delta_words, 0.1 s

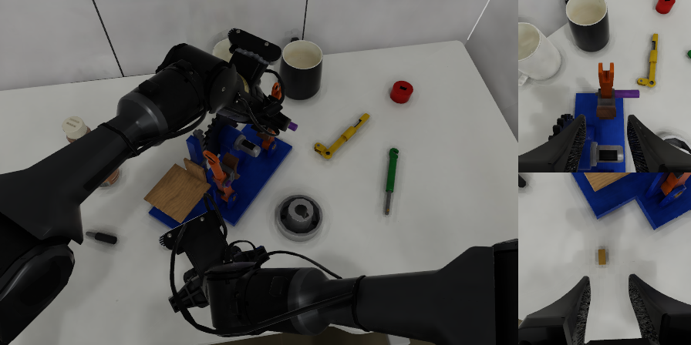R -69 621 189, -22 89 39, 86 -1 50, 38. L 0 521 420, 30 84 46, 83 0 -55, 40. Camera 687, 0 86 50, 100 0 0

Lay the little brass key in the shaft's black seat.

R left 6 up 3 away 2 tipleft 1 open 1 L right 0 tipaway 0 open 1
